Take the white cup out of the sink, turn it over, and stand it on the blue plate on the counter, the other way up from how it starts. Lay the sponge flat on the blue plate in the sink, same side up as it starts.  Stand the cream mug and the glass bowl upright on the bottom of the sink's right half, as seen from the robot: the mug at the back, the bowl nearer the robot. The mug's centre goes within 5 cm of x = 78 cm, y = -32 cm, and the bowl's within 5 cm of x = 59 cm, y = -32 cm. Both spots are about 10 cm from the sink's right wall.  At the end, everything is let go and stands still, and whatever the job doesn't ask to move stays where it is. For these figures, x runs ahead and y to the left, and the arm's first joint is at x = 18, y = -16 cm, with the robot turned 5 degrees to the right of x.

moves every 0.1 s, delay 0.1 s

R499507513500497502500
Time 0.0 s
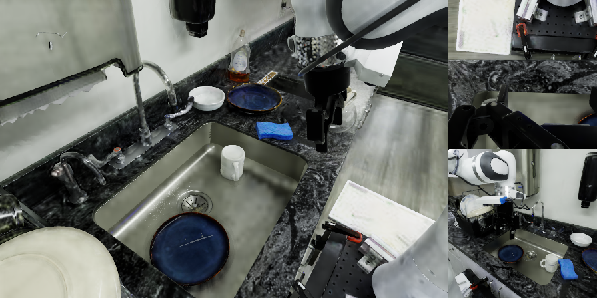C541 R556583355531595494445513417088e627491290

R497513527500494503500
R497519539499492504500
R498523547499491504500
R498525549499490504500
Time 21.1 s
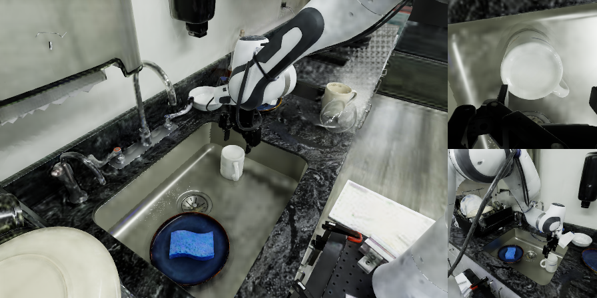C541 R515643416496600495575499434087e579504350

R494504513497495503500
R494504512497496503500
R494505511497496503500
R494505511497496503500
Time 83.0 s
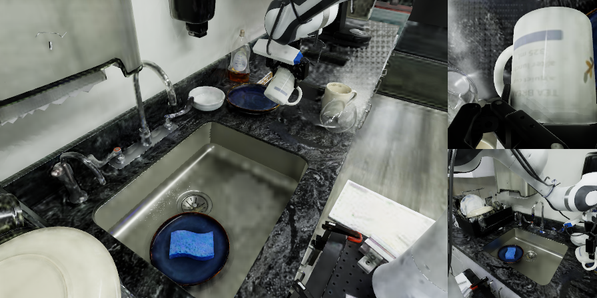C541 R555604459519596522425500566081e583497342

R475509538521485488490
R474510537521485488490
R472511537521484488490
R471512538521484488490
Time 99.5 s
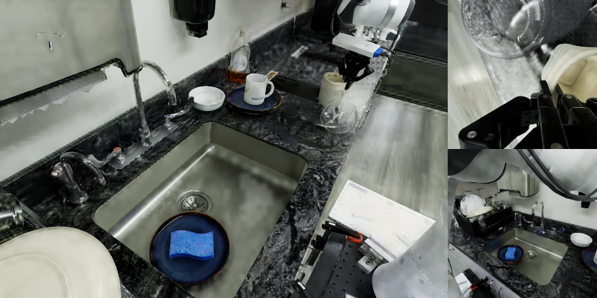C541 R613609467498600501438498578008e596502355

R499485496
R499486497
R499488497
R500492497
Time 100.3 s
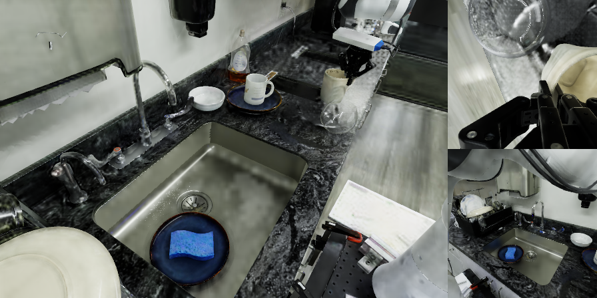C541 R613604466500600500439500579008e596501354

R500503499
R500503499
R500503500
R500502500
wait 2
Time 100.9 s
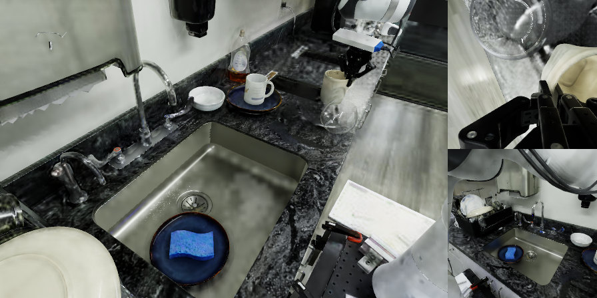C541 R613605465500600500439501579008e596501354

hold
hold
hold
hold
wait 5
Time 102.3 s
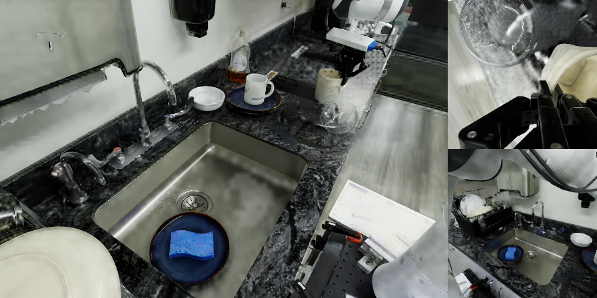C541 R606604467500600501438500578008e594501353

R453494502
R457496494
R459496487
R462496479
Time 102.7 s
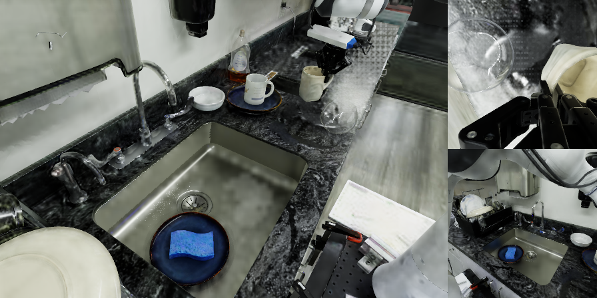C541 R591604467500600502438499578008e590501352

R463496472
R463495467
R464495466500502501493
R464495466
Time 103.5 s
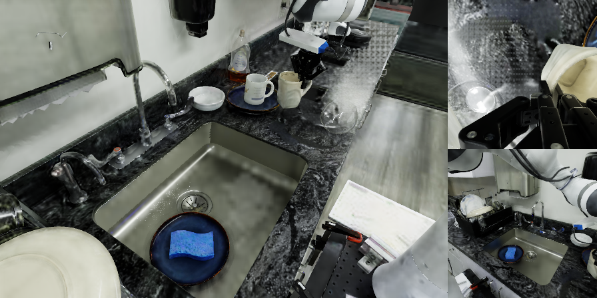C541 R568603452500600500438500578008e588496342

R464495468
R465495468
R465495468
R465495469
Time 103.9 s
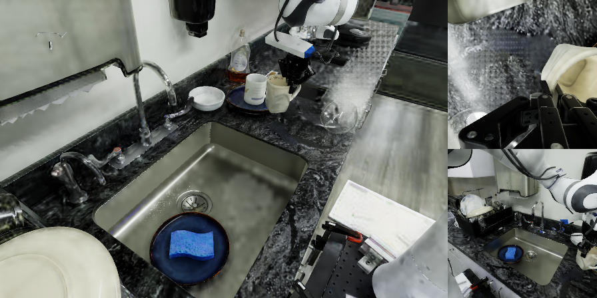C541 R556603444499600501438499578008e589494337

R465495469
R465495470
R465495471
R466496471
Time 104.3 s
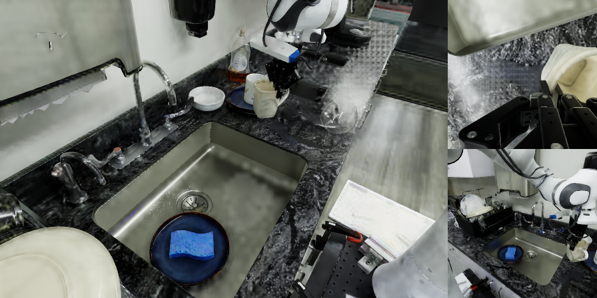C541 R544603435499600501438499578008e589492333

R466496471
R466500472502502501493
R466504473
R468511474
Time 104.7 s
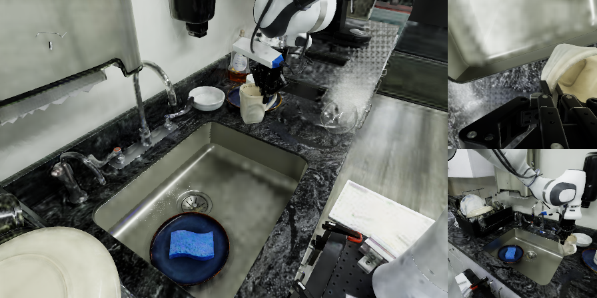C541 R532604426498600501438498578008e588491331

R470517476
R474524480
R476530484
R480538490
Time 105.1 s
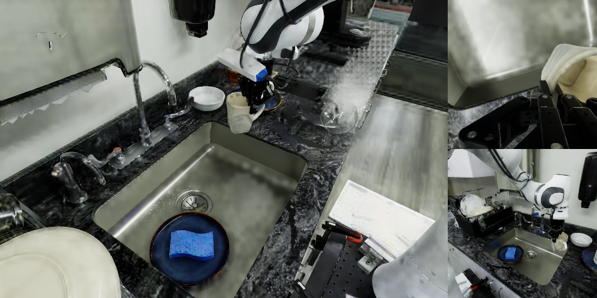C541 R523609418498600502437497578008e586492329

R481543493
R482546495
R482547496
R482547496499503501493
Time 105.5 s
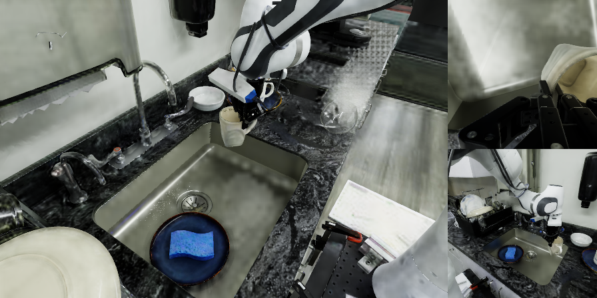C541 R518621415499600503437497577008e580494332

R482546496500503501493
R482546496500503502493
R482545495499503502493
R486533497499503501493
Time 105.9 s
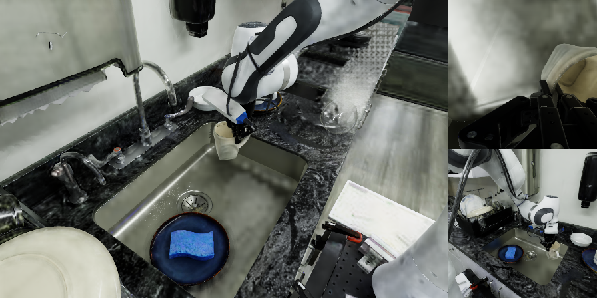C541 R514634413498600504437496578008e573498336

R488530499
R489526501
R489525502499503501493
R489522502499503501493
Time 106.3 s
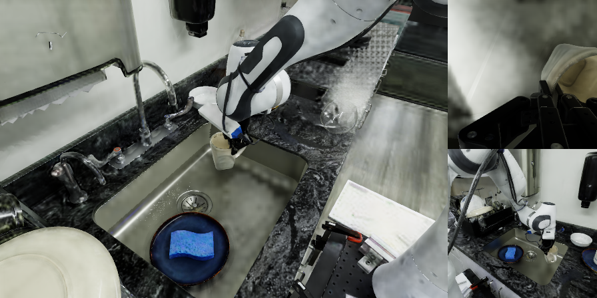C541 R512643411498600504437496578008e568502338

R490520504499502501493
R491518505499502502493
R492516505498503502493
R493514505498502502493
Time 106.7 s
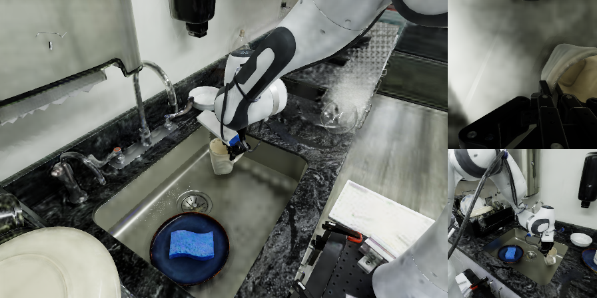C541 R511648410498600505437495578007e565505340

R494514506
R494514507
R494513507
R495510507
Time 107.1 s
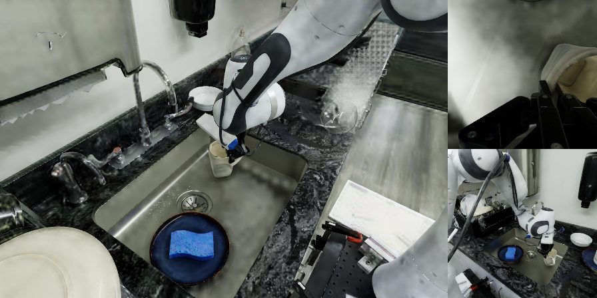C541 R511651410498600505438495578007e563506341

R495507506
R495505506
R494504506
R494504506
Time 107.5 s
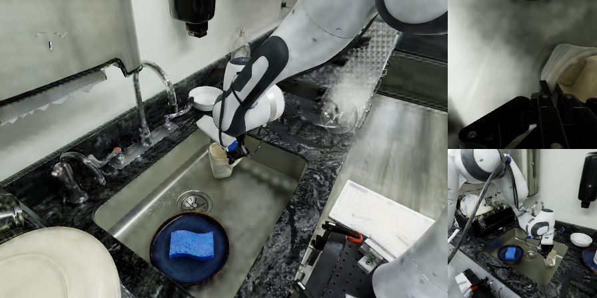C541 R510652410498600505438495578007e563507341

R496504505
R498504503
R499502501
R500502498
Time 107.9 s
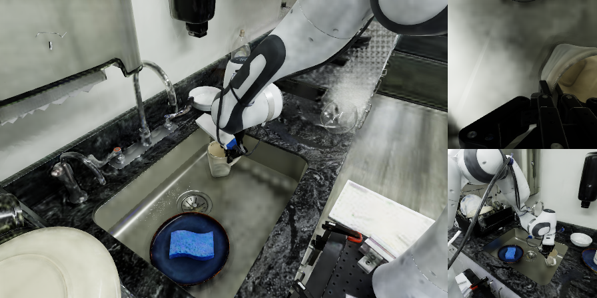C541 R509653412496600504439495579008e563508343

R501502497
R502502497
R502502497
R502502496
R502502496
R502502497
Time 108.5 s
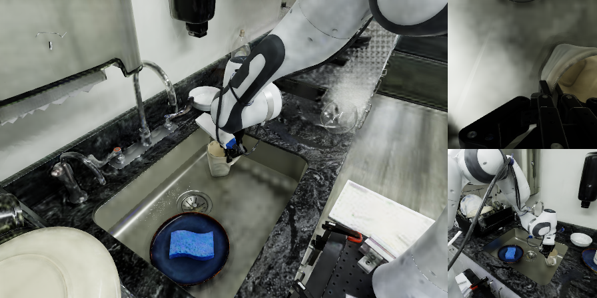C541 R509653412496600504439495579008e563508343

R502502497
R502502497
R502502497
R502502497
R502502497
R502502497
R502502497
R502502498500500499527
R502502498500500499527
R501502498500500499526
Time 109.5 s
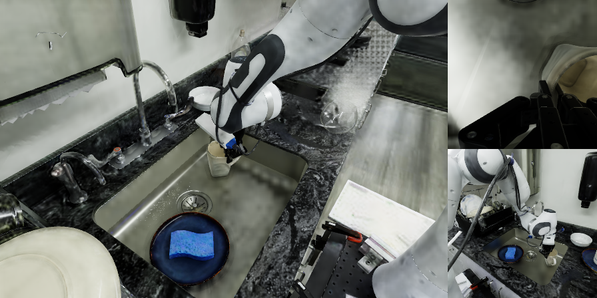C541 R509653412497600503439496579013e562508343

R499499502501501500516
R498495504502501501507
R497493505
R497493505
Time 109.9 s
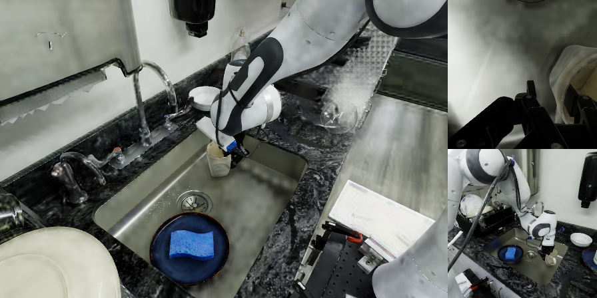C541 R510655410498600501438498579034e562509343

R497493505
R498494504
R499496502
hold
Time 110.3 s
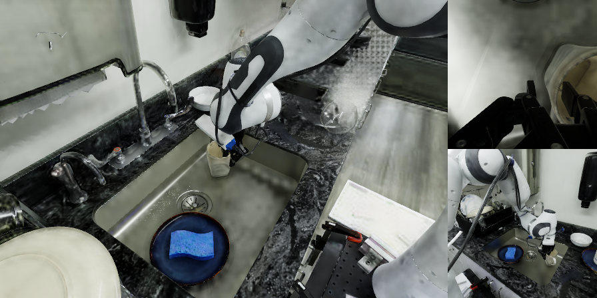C541 R509654412497600503439496579034e562508343

hold
R502487498
R503473498
R508461498
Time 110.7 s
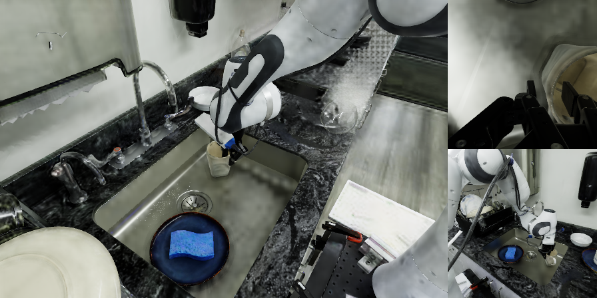C541 R508652412496600504439495579034e563507342

R514454496498500498500
R526456497496501497500
R534460499495502496500
R540465501494503496500
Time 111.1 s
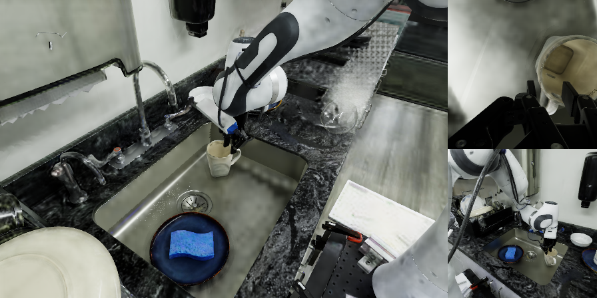C541 R510640414496600504440495580034e568502339

R542469502494503496500
R542470503494503496500
R542471504494502496500
R542470504494502496500
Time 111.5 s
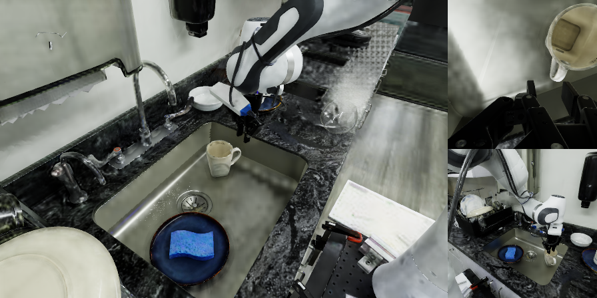C541 R521630416499600499444500583034e575497336

R542470504494502496500
R541469505494501496500
R541469506494501496500
R540468508494501496500
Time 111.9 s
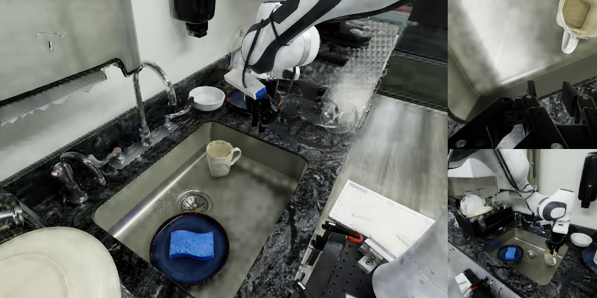C541 R532622418502600494449506586034e582494334

R539468510494501496500
R539468511494501496500
R539469511494501496500
R540471512494501496500
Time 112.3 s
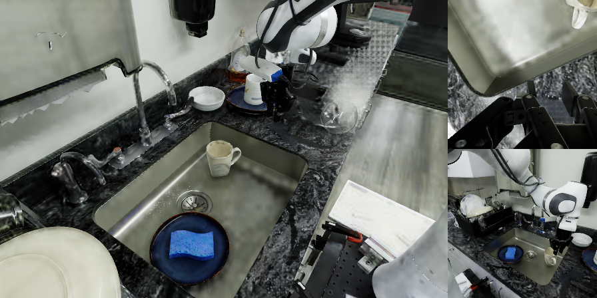C541 R543613420504599489453511587034e587492333

R541472512494501496500
R544477513494501496500
R545482514494501496500
R547489515494501496500
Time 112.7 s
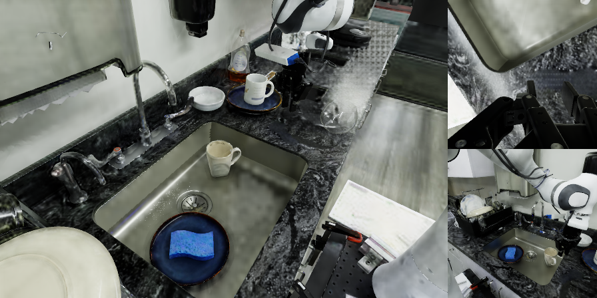C541 R554606423505599484457517589034e591491333

R548494515494501496500
R548498516494500496500
R548501517493500496500
R548503518493500495500
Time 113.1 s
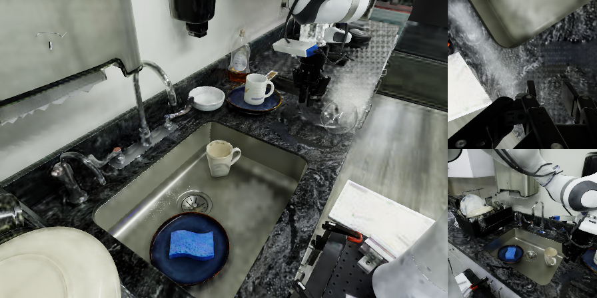C541 R567604426506598479461521590034e593492334

R548504519493501495500
R548504520493501495500
R548504520493501495500
R547503520493501495500
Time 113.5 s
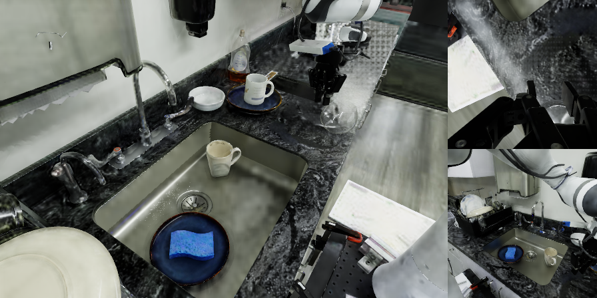C541 R581604430508596474465527590034e592493338

R547503519493501496500
R544503518493500496500
R539503517493500497500
R533503515494500497500
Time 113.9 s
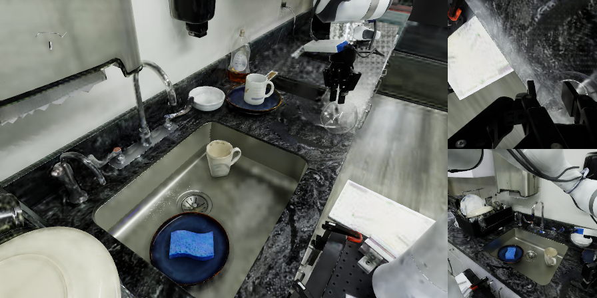C541 R594605434510595470469531590034e592496343

R522503512495499498500
R517503511495499499500
R515502509495499499500
R515502509496499499500
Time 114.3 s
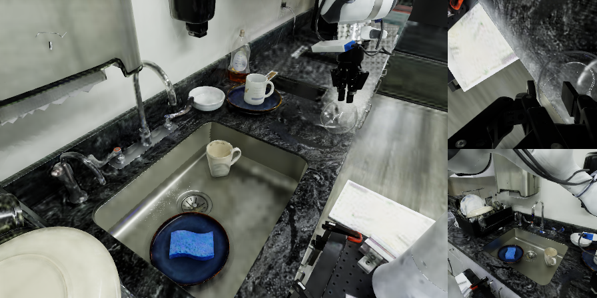C541 R601605436511594467472534589034e591498347

R514502509496499500500
R513502508496499500500
R513502507496499500500
R512502507496499500500
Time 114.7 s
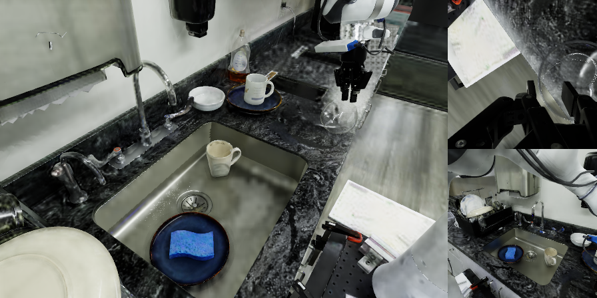C541 R605606437512593466473536589034e591499349

R511502507496499500500
R508502506496499501500
R506502505496498501500
R504502505497498501500
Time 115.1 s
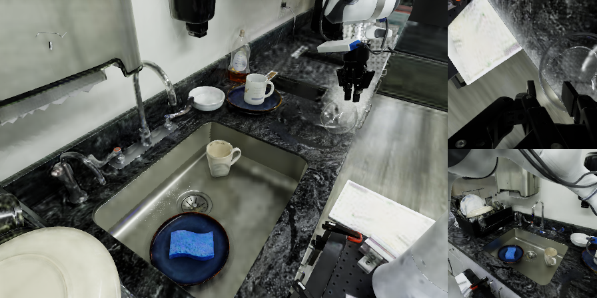C541 R607606438513593465474537589034e591500350

R502501504497498501500
R502501504497498501500
R502501504497499501500
R502502504
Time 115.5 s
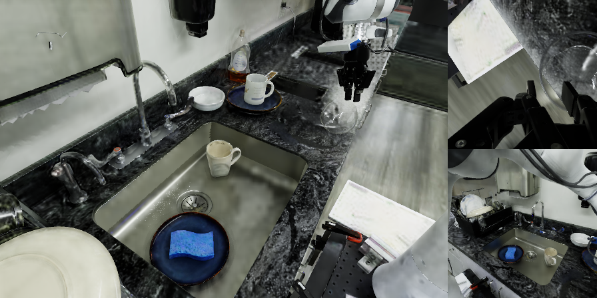C541 R608605438513593464473538589034e591500351

R501502503
R500502502
hold
hold
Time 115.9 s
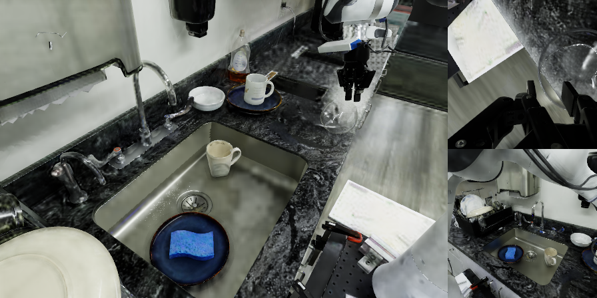C541 R608606439513592463472539588034e590502353

R499499499
R499499499
R500499498
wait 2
R500499498
R499499498
R499499498
R499499498
R499499498
R499499498
hold
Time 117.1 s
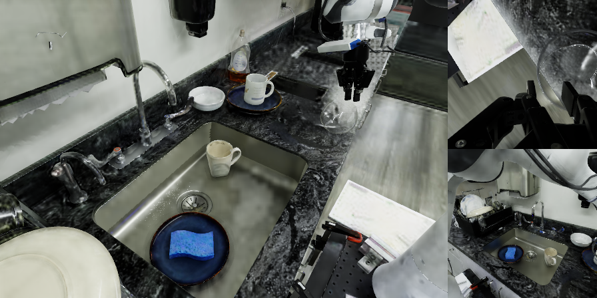C541 R608606440512592463472539588034e590502354

hold
R500501498
hold
hold
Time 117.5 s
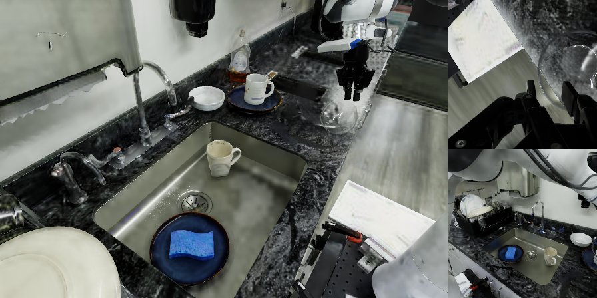C541 R608606439512592463472539588034e591502353

hold
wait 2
R501511494
R502523487
R504531485
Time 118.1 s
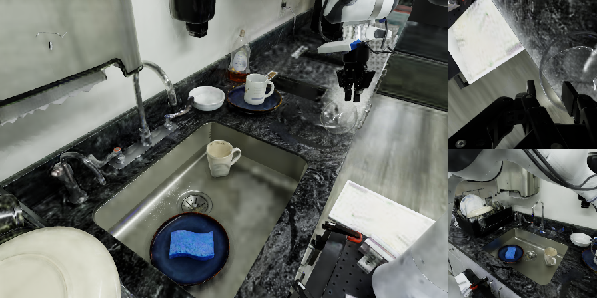C541 R608607438512592462472540588034e591502353

R504534485
R504530488
R503525491
R502516496
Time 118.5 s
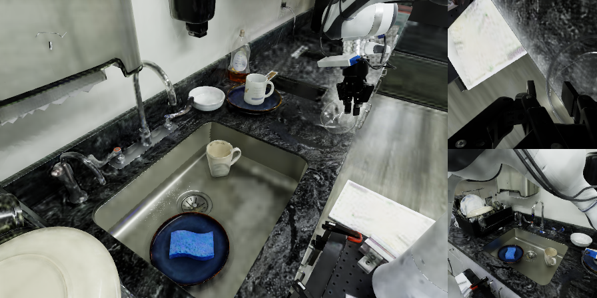C541 R609616433512591461473541587034e591502353

R501508500
R500503503
R500501504
R500501504502499500466
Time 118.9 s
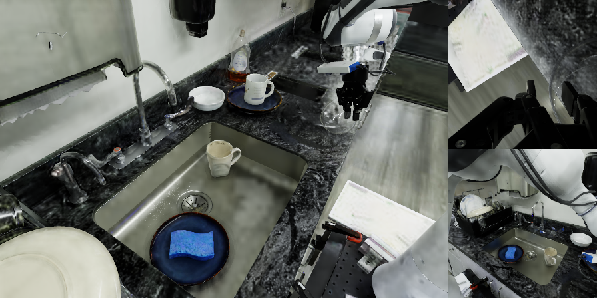C541 R610619431512591461473541587034e591501353

R500501504502499500466
R500501503502499500469
R500501502501499500480
R501500500500499500490
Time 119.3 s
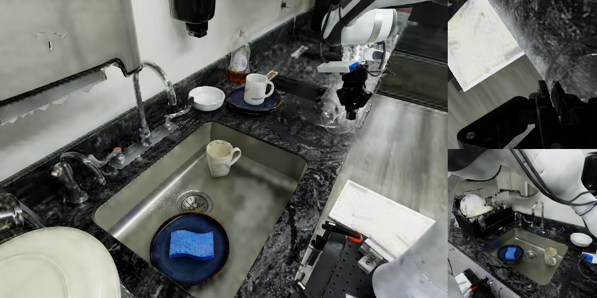C541 R609619432512592463472539588009e591501353

R501500500500500500492
R501500500500500500492
R501500500500500500492
hold
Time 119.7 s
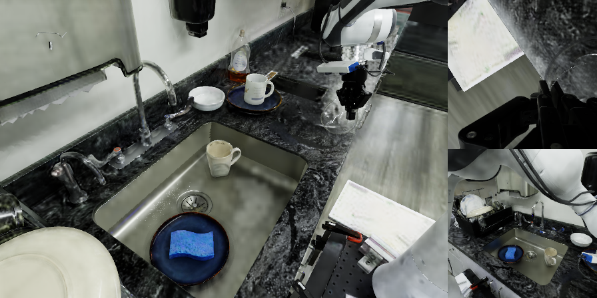C541 R609619432512592463472539588008e590501352

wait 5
R498486499
R497473498
R491461495
R487453491
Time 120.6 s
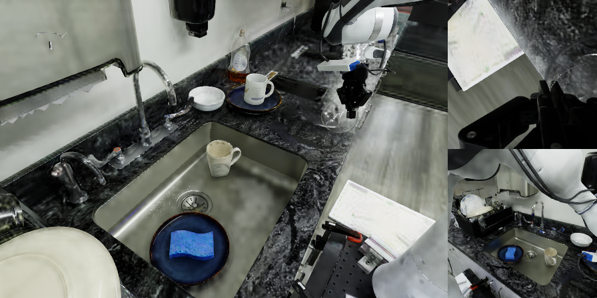C541 R609617433512592464472538588008e591500351

R491461492
R497473494
R502485496498500497492
R505492496498501496492
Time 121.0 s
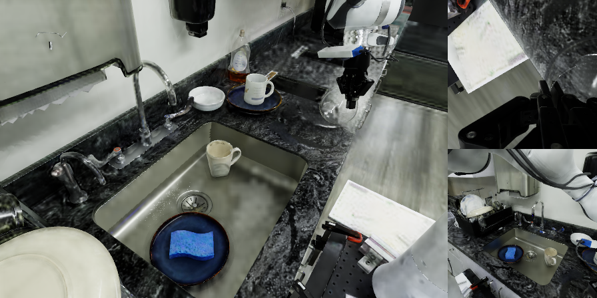C541 R605608431509593465470536588008e593497346

R506495497497501496492
R504495498498500496492
R502496501
R500496502
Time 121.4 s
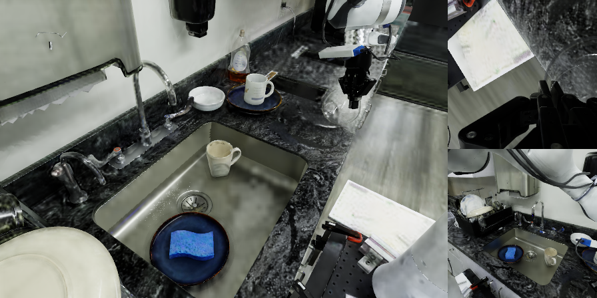C541 R606607430511592463472539588008e593497346

R499497503
R499499502
hold
hold
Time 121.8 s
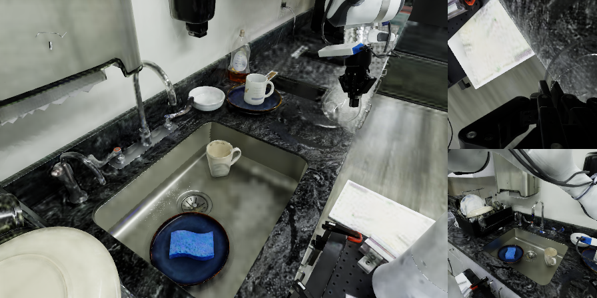C541 R606606430512592463472539588008e593497346

hold
hold
hold
R501502501
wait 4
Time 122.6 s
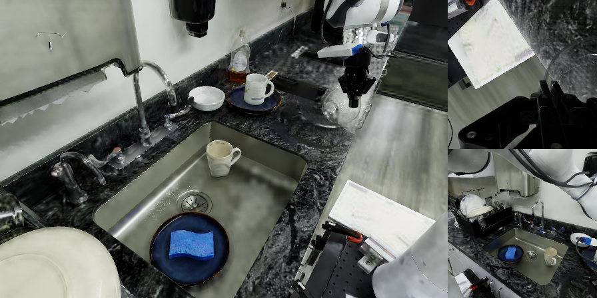C541 R606606430513592463472539587008e593497346

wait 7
R488499491
R477498482
R467497474
R460495465
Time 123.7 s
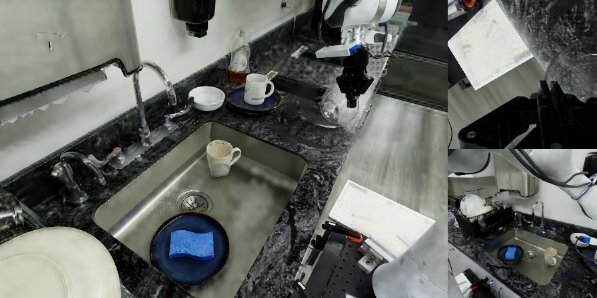C541 R603607430513592462472540587008e592497346

R459493460
R460492457
R461492457
R463493457
